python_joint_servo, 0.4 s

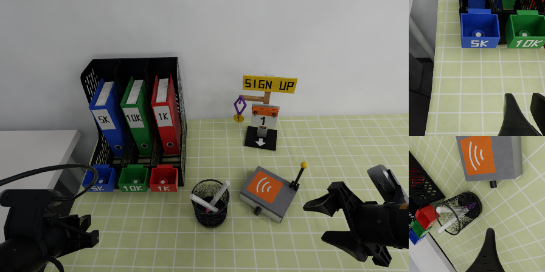R joints 12 54 -31 32 46 43, 190 -171 160, 37 48 -80, -62 -51 -59, 60. L joints -7 38 -24 2 40 -6, 195 283 166, 66 -4 -75, -3 -100 2, 19. Camera 23 24 591, 67 4 -74, 0 -100 -5
right.servo_j([0.214, 0.937, -0.537, 0.565, 0.809, 0.746])
right.gripper.move(0.060)
left.servo_j([-0.121, 0.658, -0.420, 0.034, 0.701, -0.109])
left.gripper.move(0.019)

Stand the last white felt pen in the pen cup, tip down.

right.servo_j([0.159, 0.671, -0.423, 0.203, 0.700, 0.815])
